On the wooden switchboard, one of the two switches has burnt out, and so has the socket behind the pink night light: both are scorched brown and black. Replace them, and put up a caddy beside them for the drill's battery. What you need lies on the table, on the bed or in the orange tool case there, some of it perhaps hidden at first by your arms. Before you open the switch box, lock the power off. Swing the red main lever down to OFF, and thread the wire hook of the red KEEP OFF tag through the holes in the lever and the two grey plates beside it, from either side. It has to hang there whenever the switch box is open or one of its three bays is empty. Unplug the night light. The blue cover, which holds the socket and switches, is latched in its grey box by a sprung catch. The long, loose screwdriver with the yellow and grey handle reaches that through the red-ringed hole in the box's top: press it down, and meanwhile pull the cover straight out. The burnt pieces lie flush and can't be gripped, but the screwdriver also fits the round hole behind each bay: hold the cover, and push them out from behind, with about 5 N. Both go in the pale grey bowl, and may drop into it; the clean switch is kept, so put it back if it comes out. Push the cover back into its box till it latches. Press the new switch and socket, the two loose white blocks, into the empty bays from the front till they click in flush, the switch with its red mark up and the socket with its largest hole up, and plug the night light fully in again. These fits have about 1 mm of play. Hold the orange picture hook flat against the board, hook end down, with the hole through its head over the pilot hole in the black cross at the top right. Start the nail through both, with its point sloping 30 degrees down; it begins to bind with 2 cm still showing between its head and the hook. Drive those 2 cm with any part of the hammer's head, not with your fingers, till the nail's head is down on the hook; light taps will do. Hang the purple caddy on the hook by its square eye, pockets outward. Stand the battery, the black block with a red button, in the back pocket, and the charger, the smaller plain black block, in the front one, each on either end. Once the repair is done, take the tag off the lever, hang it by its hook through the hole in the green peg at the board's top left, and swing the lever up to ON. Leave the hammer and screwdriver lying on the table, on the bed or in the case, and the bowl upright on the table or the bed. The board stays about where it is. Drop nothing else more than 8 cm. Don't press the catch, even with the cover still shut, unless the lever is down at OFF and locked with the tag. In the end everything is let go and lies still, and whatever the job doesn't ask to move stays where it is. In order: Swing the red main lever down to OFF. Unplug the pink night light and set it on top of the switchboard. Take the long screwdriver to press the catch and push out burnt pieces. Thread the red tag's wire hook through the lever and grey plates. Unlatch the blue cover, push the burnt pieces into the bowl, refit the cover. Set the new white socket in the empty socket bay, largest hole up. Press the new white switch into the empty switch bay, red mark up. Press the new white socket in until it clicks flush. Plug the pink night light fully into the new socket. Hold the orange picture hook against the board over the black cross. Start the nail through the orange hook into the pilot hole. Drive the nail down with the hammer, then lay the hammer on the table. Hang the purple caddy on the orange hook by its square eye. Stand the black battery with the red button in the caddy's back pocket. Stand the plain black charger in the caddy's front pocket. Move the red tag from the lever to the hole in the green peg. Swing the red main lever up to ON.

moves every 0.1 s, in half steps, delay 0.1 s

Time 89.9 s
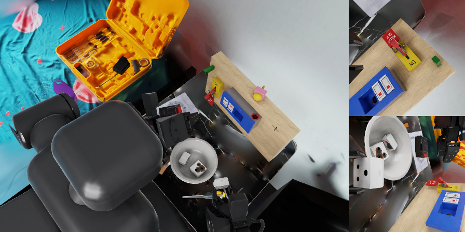C563 R537746311487551585599500515043e552669194 L516734372574538555563431464028e390721350

R504472556500532500490 L474512492467492504500
R497460572503536501490 L471510492464490506500
R494462571503536501490 L470510493465488508500e490502480
R494466571503536501490 L470510490465488508500e494504478
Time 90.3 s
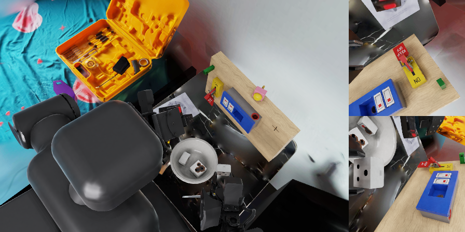C563 R539741322509551585599500490043e553676199 L511737370569553549567428484028e388720349

R495470573503536501490 L470510490465488508500
R497472572503536501490e494590571 L471512492466488509500
R497474572503536501490e486594581 L471512492465488512500
R499482571504536502490 L473514491466490514500
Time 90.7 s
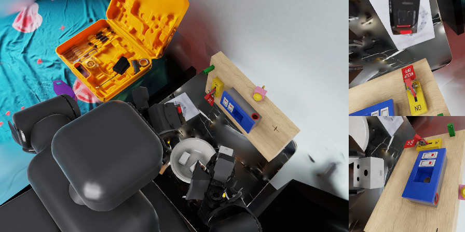C563 R540736335533551579593499462043e554691213 L504741368560570539574433508028e387721346

R499486571504536502490 L474512492469490514500
R501486570503538501490 L475512494470488516500
R501486570501538502490 L475512494468488517500e523514488
R498490558501530502490 L474514492469488519500
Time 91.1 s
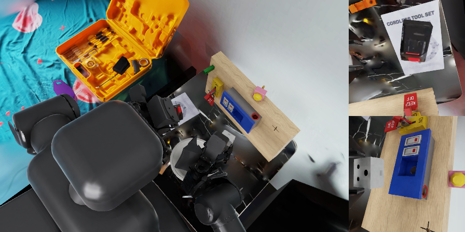C563 R541734348554551567578499437043e549707232 L498745365547585524580448529028e390721348

R499492545503522501490e455542565 L474516495472488519500
R501494537500518500490e452538553 L476518491473490521500
R502498534499520503490 L469522491472490527500e556398684
R506498529501514502490 L467520492475492527500e550424612
